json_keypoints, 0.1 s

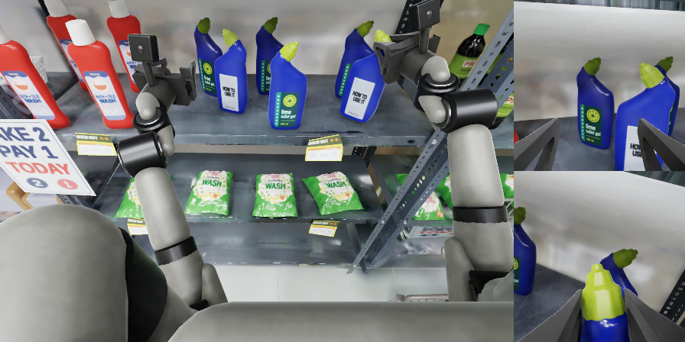R 659 -225 217, 96 29 4, 27 -92 27, 33. L 618 229 186, 97 -19 17, -20 -98 1, 65. Base. Camera 66 60 419, 70 0 -71, 0 -100 0
{"right": {"points": [544.3, -259.9, 211.8, 651.8, -200.2, 209.9, 666.1, -249.6, 224.4]}, "left": {"points": [501.6, 251.7, 165.5, 609.2, 187.2, 186.5, 625.8, 270.1, 185.8]}, "base": [0.0, 0.0, 0.000]}

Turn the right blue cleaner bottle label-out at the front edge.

{"right": {"points": [539.2, -249.7, 207.0, 654.5, -215.1, 208.5, 658.4, -234.0, 213.8]}, "left": {"points": [501.2, 251.8, 166.5, 608.6, 186.4, 187.5, 625.6, 270.9, 186.8]}}
